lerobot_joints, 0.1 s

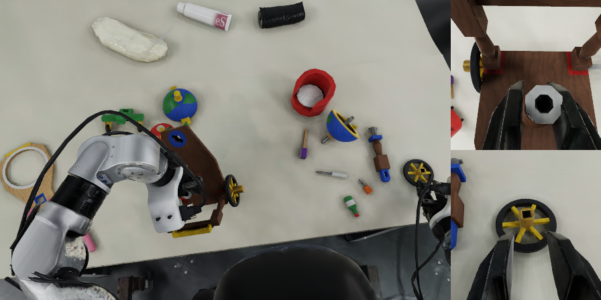R joints 24 -54 -18 -3 59 13 5, 227 -390 28, 84 -20 -51, -24 -97 -1, 26. L joints -81 62 -61 15 0 -64 -73, 253 90 98, -11 -37 -92, 3 92 -38, 20. Camera 94 49 686, 37 -5 -93, -13 -99 0
{"right_j1.pos": 23.7, "right_j2.pos": -53.7, "right_j3.pos": -17.7, "right_j4.pos": -3.1, "right_j5.pos": 59.4, "right_j6.pos": 13.4, "right_j7.pos": 4.6, "right_grip.pos": 32, "left_j1.pos": -80.6, "left_j2.pos": 62.0, "left_j3.pos": -60.8, "left_j4.pos": 15.2, "left_j5.pos": 0.1, "left_j6.pos": -63.6, "left_j7.pos": -72.7, "left_grip.pos": 24}

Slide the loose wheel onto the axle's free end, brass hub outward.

{"right_j1.pos": 19.6, "right_j2.pos": -54.0, "right_j3.pos": -15.8, "right_j4.pos": -0.2, "right_j5.pos": 58.7, "right_j6.pos": 13.8, "right_j7.pos": 5.0, "right_grip.pos": 31, "left_j1.pos": -80.6, "left_j2.pos": 62.0, "left_j3.pos": -60.8, "left_j4.pos": 15.2, "left_j5.pos": 0.1, "left_j6.pos": -63.6, "left_j7.pos": -72.7, "left_grip.pos": 0}
